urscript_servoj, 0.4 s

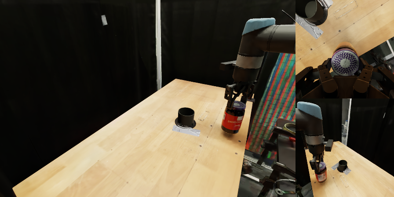R joints -193 -98 129 -120 -90 15, 392 46 160, -2 1 -100, -47 -88 0, 63. Camera 339 660 464, 58 -67 -47, -77 -64 -3
servoj([-3.3711, -1.7127, 2.2568, -2.1003, -1.5720, 0.2639])
rq_move(65)

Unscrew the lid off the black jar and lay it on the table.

servoj([-3.3715, -1.7640, 2.1888, -1.9907, -1.5720, 0.2638])
rq_move(185)
